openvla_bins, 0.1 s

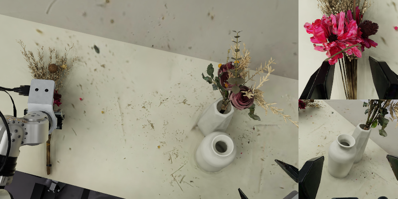R 205 144 646, -50 -64 58, 78 -63 -2, 82. L -235 31 843, -8 -16 98, 99 7 9, 41. Camera 844, 0 -31 -95

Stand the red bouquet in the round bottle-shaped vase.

128 128 128 128 128 128 255 127 128 128 127 140 122 130
